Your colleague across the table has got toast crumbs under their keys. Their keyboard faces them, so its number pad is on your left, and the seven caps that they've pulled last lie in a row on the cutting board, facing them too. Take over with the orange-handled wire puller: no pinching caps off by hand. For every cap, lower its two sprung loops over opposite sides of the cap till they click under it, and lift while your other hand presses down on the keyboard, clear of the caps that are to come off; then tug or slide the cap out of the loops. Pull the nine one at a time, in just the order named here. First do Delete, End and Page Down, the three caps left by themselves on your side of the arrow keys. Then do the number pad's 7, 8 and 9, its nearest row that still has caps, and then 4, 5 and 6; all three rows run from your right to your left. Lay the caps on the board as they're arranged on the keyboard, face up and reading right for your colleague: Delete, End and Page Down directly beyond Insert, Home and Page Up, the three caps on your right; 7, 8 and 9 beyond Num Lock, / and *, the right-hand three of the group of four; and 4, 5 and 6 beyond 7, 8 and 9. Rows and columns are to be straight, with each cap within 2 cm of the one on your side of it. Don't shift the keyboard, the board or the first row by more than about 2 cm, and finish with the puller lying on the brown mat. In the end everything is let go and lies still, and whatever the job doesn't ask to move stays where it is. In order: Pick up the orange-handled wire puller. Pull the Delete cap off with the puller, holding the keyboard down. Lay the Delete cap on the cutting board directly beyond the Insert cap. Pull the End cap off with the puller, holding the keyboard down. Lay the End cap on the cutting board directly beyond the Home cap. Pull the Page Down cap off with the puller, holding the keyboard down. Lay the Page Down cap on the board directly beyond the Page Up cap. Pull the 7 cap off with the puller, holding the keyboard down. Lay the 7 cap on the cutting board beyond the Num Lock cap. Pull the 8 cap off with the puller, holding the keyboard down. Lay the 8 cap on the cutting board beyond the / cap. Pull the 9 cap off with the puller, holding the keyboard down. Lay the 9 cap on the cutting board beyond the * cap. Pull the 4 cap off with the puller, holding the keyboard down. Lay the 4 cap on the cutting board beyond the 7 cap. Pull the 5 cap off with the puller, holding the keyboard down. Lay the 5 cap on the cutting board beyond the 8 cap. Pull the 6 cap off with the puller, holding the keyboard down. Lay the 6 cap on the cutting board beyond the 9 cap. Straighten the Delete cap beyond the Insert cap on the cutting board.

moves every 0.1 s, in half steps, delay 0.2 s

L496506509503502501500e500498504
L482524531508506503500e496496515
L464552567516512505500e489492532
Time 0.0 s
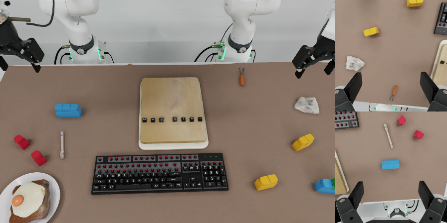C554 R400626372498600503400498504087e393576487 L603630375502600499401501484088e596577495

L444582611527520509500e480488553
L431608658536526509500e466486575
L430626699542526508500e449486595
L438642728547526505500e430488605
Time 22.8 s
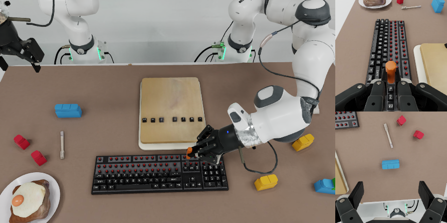C554 R400626372498600503400498504087e393576487 L517681337423563497496500600013e629639443

L496522496
L496520496
L494518496
L494518496
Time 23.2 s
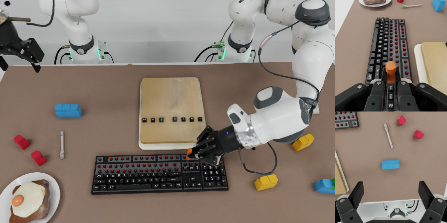C554 R400626372498600503400498504087e393576487 L517682337423563497495499600013e629640443

L495518498
L496512497
L499508498
hold
L502496499
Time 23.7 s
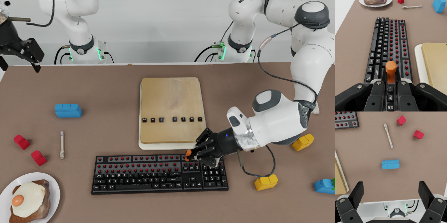C554 R400626372498600503400498504087e393576487 L517684337421561497495498600013e629641443

L502492499
L502492499
L503496501
hold
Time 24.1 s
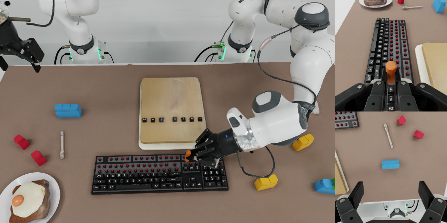C554 R400626372498600503400498504087e393576487 L517684336421561497495499600013e629642442

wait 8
R502504499e501500497
R504514494501502506500e504502494
R507528487500506513500e506504486
R513548478501510524500e511506477
R519568466498512532500e516510465
R529584456496512538500e520514456
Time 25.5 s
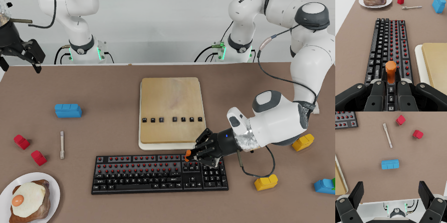C554 R400628371494600504400494506087e394576486 L517684337421561497495499600013e629642442

R538596447493512544500e523516448
R549602442488512547500e526520445
R563604437481508547500e529524441
R579606434473504545500e529526441
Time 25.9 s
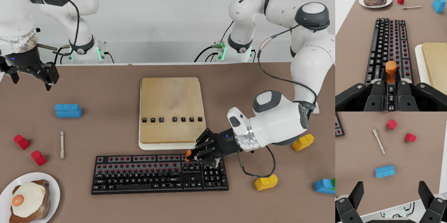C554 R405641365474596503404473512087e397578480 L517684337421561497495499600013e629642442

R595606435467500541500e531528442
R616606437460494536500e529530443
R636604441456488529500e530534444
R660604449452482520500e530536444
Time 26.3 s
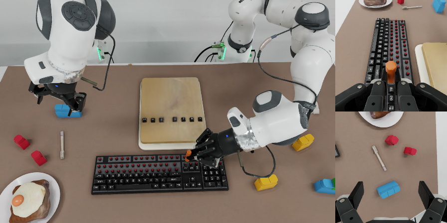C554 R422659355450586487414453519087e403583470 L517684337421561497495499600013e629642442

R680600461451478509500e529536447
R699598476450472498500e529538450
R715592495452470488500e528538453
R725586515455468478500e527538455
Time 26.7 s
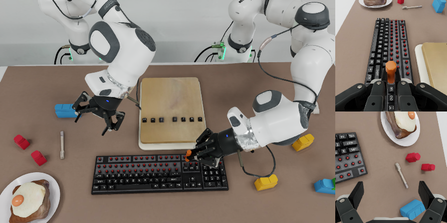C554 R446673351447577463415452522087e407587463 L517683337421561497495499600013e629642442

R727576534461466471500e524538459
R725566551466466463500e523536462
R716556564471466461500e521534465
R700546574477470458500e518532469
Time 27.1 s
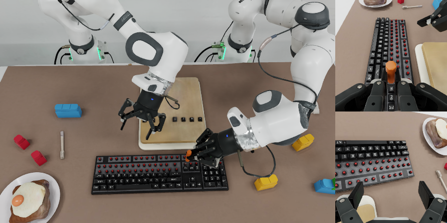C554 R485686357468570437406469514087e412593457 L517684337421561497495499600013e629642443

R681536579484472459500e514530470
R658526578489474461500e512528474
R631518569492478466500e509524478
R599514555495484473500e504520482
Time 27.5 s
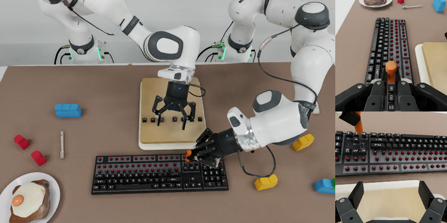C554 R512691369491568427401489502087e415597453 L517684337421561497495499600013e629642443

R568510537497488481500e502516486
R542508521500492487500e501512488
R525506510500494491500
R516504505499496494500
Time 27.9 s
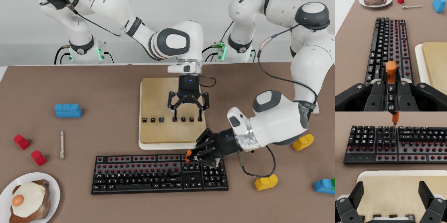C554 R521692374500567426400497497087e416599452 L517684337421561497495499600013e629642443

R513504503499498494500
R513504503499498494500
R513504503499498494500
R509506504
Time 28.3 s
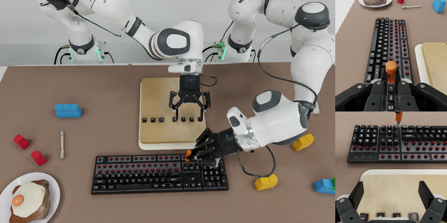C554 R522691374502567426400499497087e416599452 L517684337421562497495499600013e629642443

R506506504
R501504502
hold
hold
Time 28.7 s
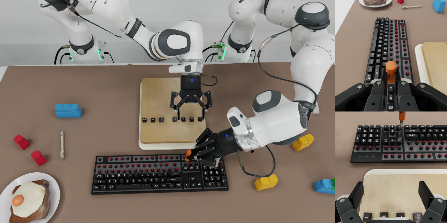C554 R523692375503567426400500496087e416599451 L517684337421562497495499600013e629642443

hold
hold
hold
hold
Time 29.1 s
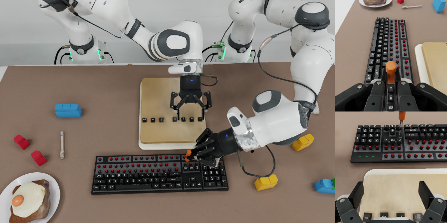C554 R523692375503567426400501496087e415600451 L517684337421562497495499600013e629642443

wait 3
R501498497499500503460
R503498496499500503460
R508498489499500503460
R513498482499498503460 L498500501497500499490
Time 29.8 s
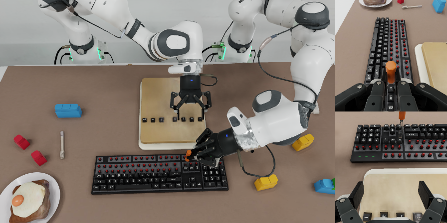C554 R523692375503567426400500496071e415600451 L517684337421562497495499600013e629642443

R522498469499500503465
R530500458501500502475
R539504444501500502485
R548508436
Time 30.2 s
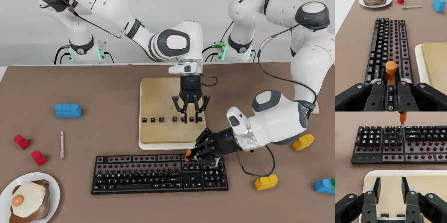C554 R524691372504567426400501496022e416601450 L517684337421562497495499600013e629641443

R554510430
R560512427
R560512427
R560510427
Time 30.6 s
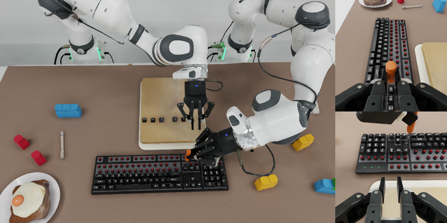C554 R529691365505567426400502495022e419606447 L517684337421562497495499600013e629641443

R554512430501500506500
R552514434501500506500
R546524444499502507500 L499502498
R542530450498502505500 L497504499
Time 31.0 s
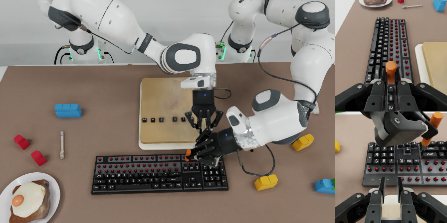C554 R536692355505567426400502494022e425615443 L517684337422562496495500600013e629641443

R535540462498502505500 L497508499
R529546470498502505500 L497510499
R522548478499500507500 L497514499
R519548484499500507500 L497516499
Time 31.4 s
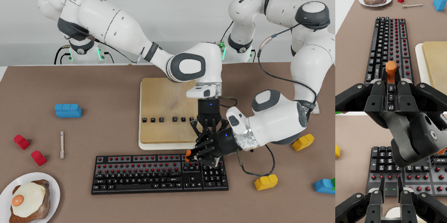C554 R539697350505567426400502495022e429622441 L517685337422562496495500600013e629641443

R515542490 L497518499
R514534493 L497520499
R515524495 L495520498
R515514495 L495518498
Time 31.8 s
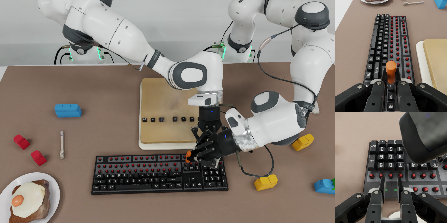C554 R539705349504568427400500495022e431627440 L517687337422563496495500600013e630642443

R515508495 L493516499
R515506495 L493514499498504505490
R515508495 L492512497498504505490
R515508495 L492512497498504505490
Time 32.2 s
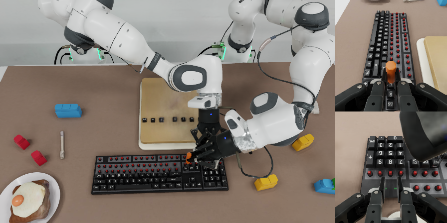C554 R539706349503568427400500495022e431628440 L518689337423564496494500600013e630642443

R515510495 L492514497498504505490
R517512494 L492516497498504505490
R517512494 L492520497498504505490
R517512494 L493522499501504506490
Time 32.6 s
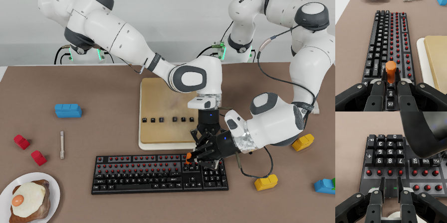C554 R539708349503568427400499495022e432629440 L518689337423564496495500600013e630642443

R518512495 L493522499501504506490
R518512495 L493522499501504506490
R518510495 L492520497499504507490
R518510495 L492520497499504507490
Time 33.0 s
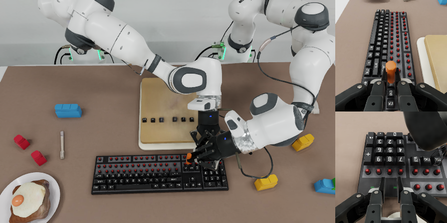C554 R539709349503568427400499495022e432630440 L518690337423564496495500600013e630642443

R517510494 L490514498499502507490
R517510494 L491508496
R518512495 L491506500
R516512496 L491506500
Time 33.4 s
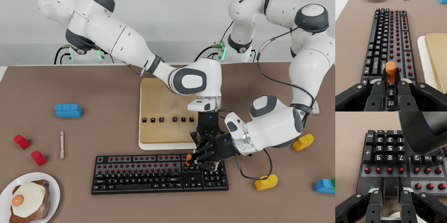C554 R539710349503568427400499495022e432630439 L518692337422563496495500600013e630644442

R516512496 L493506499
R516512496 L493506499e494504496
R516512496 L493506499e494504496
R516512496 L493506499
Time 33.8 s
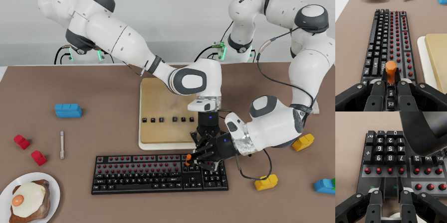C554 R539710349503568426400499495022e433631440 L518692337422563496495500600013e630644442

R514512497 L493506499
R511512499 L493506499
R505512502 L493506499
R502512504 L493506499
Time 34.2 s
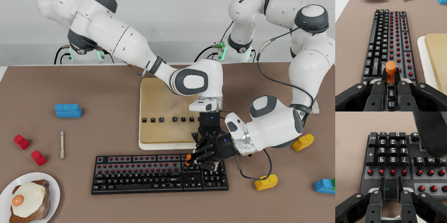C554 R541710348503566425400499495022e434632440 L518692337422562496496501600013e630644442

R499512503 L493506499
R500512504 L493506499
R498512505 L493506499
R498516505 L493504499
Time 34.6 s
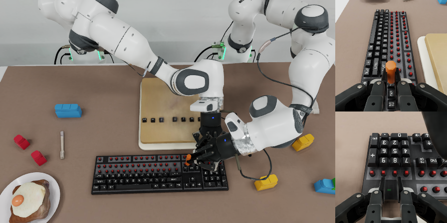C554 R541710348503566425400499495022e435632440 L518692337422562496496501600013e630644442

R498518505 L496504500
R498522505 L497502499
R498524505 L497500499
R498524505 L499500498
R498524505 L499498498
R498524505 L499496498
R498524505 L499494498
R498524505 L499486498
R498524505 L499480498
R498524505 L499468498
R498524505 L499458498
R498524505 L499448498
R498524505 L499442498
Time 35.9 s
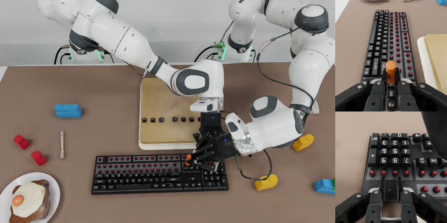C554 R541710347503566425400499495022e435632440 L518692337421562496496500600013e630644442

R498522505 L502442499
R498522505 L505450502
R498510505 L520462504
R498500505 L530472503504500494490
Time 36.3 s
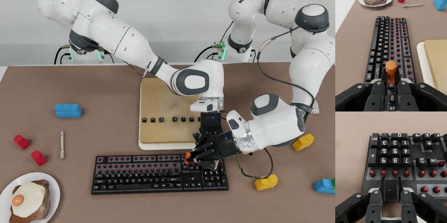C554 R541710347503566425400499495022e435632440 L516686336420560496496501600013e630643443

R498482505504500498534 L549476504504500494490
R498464505504500498534 L562478507504500494490
R498448505504500500533 L576478509
R496434504504500500521 L582478512
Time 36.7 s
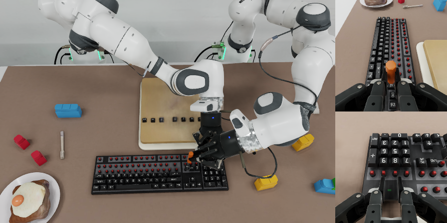C554 R542710348503566425400499495035e435632441 L521686336420560496495500600013e632643444

R493434504503500501509 L581478520
R487440504 L573480526
R483450506 L549480527
R481458498503500505500 L536482531
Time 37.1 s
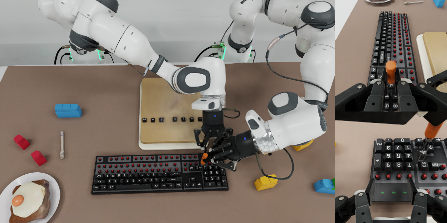C554 R543705347505566425400502495056e435631441 L534685335421561495494500600013e637642447

R480464492504500507500 L529482535
R478466482504500507500 L519482533
R478468479503500505500 L513482531
R480474479504500504500 L510482529
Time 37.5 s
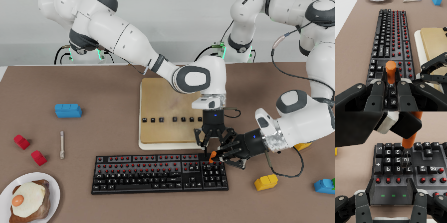C554 R543704345504566425400501496056e435631441 L538685337420560496495500600013e641642449

R485478483504500504500 L508484525
R487482484504498504500 L506484521
R492484484 L507484519
R492484484 L507482519
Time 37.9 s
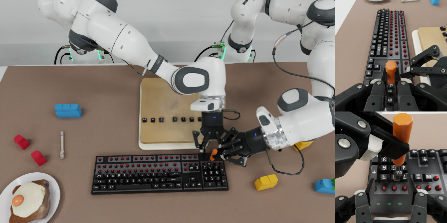C554 R541703342503566425400501496056e434632440 L538685339420560496495500600013e642642450

R496484487 L506482517
R498482492 L508484516
R498480496 L508490512
R500480500 L505496506
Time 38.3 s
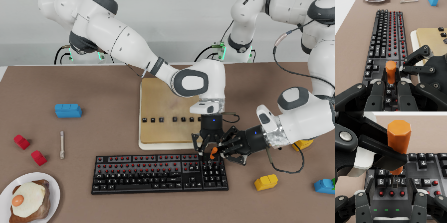C554 R540703339503566425400500496056e434633440 L538683340420561496496500600013e643641451

R501478502
R500480504 L497504499
R500480504 L496506497
R500480504 L498506496
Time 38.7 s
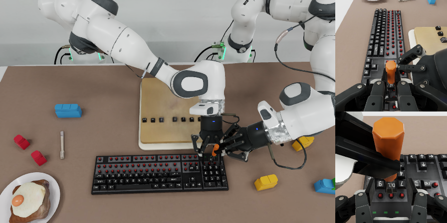C554 R540703339503566425400500496056e435633440 L539682341422562497496501600013e643638452

R500482504 L498504496
R497486504 L496500496
R495490503 L496498496
R492494502 L496498496
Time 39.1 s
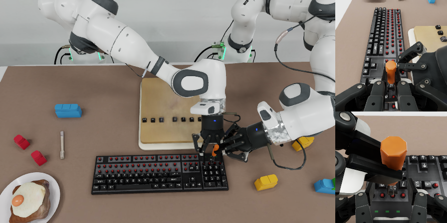C554 R541701339504567426400500495056e435633440 L539683341422562497496500600013e643638452

R492496502 L496498496
R492498502 L496498496
R492500502 L496498496
R492502502 L497498495
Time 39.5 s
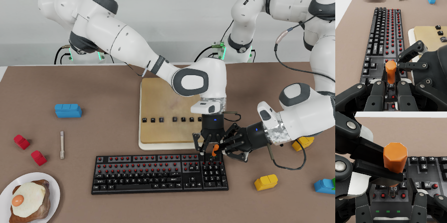C554 R541700339504567426400500495056e435633440 L539683342422562497496499600013e643638452

R493502504 L497498495
R493502504 L499498494
R495500503 L499498494
L500500496
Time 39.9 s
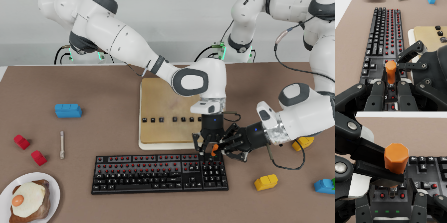C554 R540701339503567426400499495056e434632440 L539683341422562497496499600013e643638452

L500500496
hold
hold
R502502499499502498460
